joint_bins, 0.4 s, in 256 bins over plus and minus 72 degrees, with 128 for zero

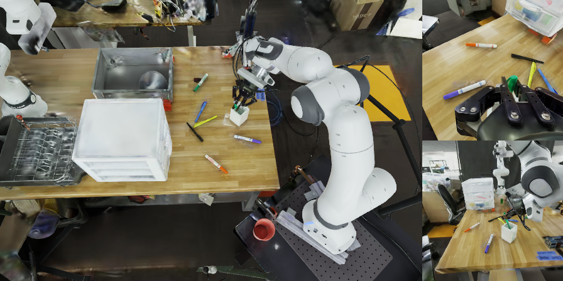R joints -12 41 -10 -93 47 97 32, 589 -44 138, -13 75 -65, 98 19 2, 17. Camera 114 499 1229, 34 -28 -90, -62 -78 1

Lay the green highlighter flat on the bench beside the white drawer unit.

139 110 128 114 121 136 125 0
